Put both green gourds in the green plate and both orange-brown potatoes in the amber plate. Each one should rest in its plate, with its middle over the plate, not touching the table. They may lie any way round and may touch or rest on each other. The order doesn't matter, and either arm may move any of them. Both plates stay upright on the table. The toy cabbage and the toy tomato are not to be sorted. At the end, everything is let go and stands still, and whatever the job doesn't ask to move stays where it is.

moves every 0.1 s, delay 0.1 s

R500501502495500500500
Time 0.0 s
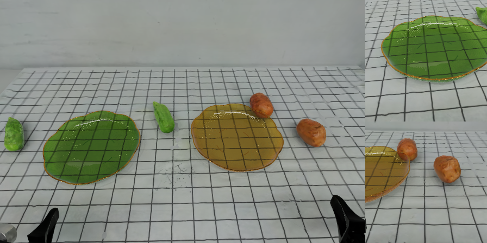C545 R581591294499525597600499501102 L436593290504534594600506493102

R501501504491501499500
R502501509482501499500
R503500514476502498500
R505502523470502497500
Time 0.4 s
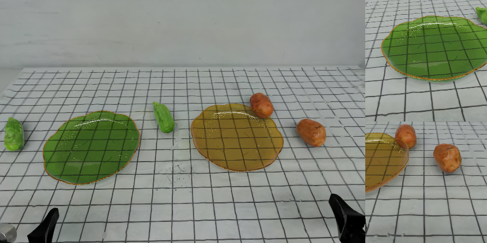C545 R581592295500538592600498501102 L436593290504534594600506493102

R507504528468502496500
R509505536467501495500
R510506541467500495500
R510507548467498496500
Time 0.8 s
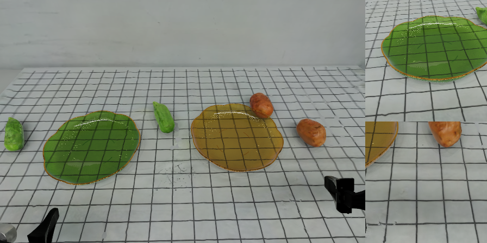C545 R583593305504569573600494500102 L436593290504534594600506493102

R511508553468497497500
R512509557470495498500
R512510559472494499500
R512510559476492500500
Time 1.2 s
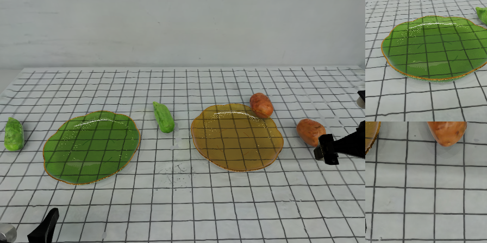C545 R587595323505590544600492505102 L436593290504534594600506493102

R512509559479492501500
R512508555484492501500
R511507552487492502500
R508506537492493502500
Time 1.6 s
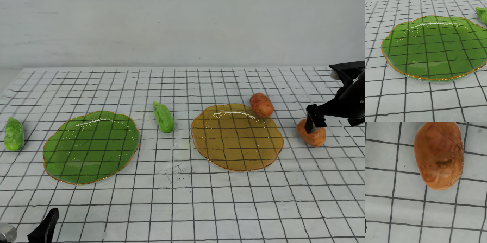C545 R591598344502597524599494515102 L436593290504534594600506493102

R505505525495495502500
R503503511497497501500
R501501504
hold
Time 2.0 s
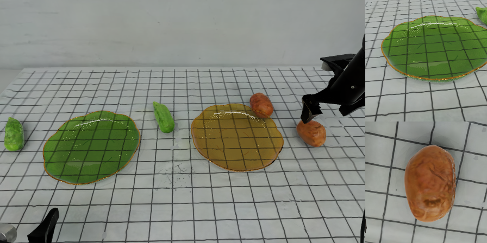C545 R592600353500598519598497520102 L436593290504534594600506493102

hold
hold
R501510501498501501500
R501520503496502501500
